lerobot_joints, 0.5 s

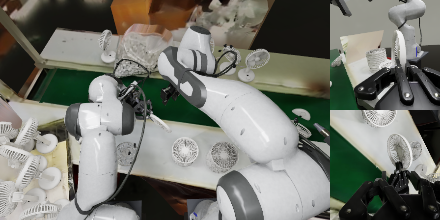R joints 32 -5 -19 -121 17 108 -31, 465 -35 316, -18 27 -95, -56 76 32, 55. L joints -7 52 17 -89 -57 51 -16, 444 49 183, -69 -72 5, -72 68 -16, 11. Camera 26 -1 1052, 47 -1 -88, -3 -100 0
{"right_j1.pos": 32.1, "right_j2.pos": -5.2, "right_j3.pos": -19.5, "right_j4.pos": -120.6, "right_j5.pos": 16.8, "right_j6.pos": 108.2, "right_j7.pos": -30.8, "right_grip.pos": 62, "left_j1.pos": -7.3, "left_j2.pos": 52.1, "left_j3.pos": 16.6, "left_j4.pos": -88.9, "left_j5.pos": -56.6, "left_j6.pos": 51.3, "left_j7.pos": -15.7, "left_grip.pos": 13}

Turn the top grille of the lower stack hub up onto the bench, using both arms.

{"right_j1.pos": 34.3, "right_j2.pos": -2.9, "right_j3.pos": -18.5, "right_j4.pos": -123.1, "right_j5.pos": 21.1, "right_j6.pos": 110.5, "right_j7.pos": -39.3, "right_grip.pos": 62, "left_j1.pos": -7.5, "left_j2.pos": 55.0, "left_j3.pos": 20.5, "left_j4.pos": -84.0, "left_j5.pos": -58.9, "left_j6.pos": 47.4, "left_j7.pos": -46.3, "left_grip.pos": 0}
